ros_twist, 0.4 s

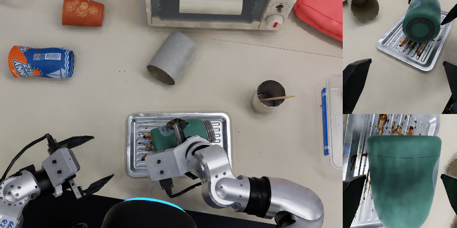R 244 -10 65, 27 39 -88, 81 40 43, 82. L 189 136 88, 57 -72 -40, -79 -62 -1, 81. Camera 86 -23 940, 24 4 -97, 16 -99 0

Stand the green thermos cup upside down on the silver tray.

right_twist: {linear: {x: 0.013, y: 0.014, z: -0.037}, angular: {x: -0.02, y: 0.00, z: -0.02}}
right_gripper: {position: 0.082}
left_twist: {linear: {x: 0.000, y: 0.000, z: 0.000}, angular: {x: 0.00, y: 0.00, z: 0.00}}
left_gripper: {position: 0.082}
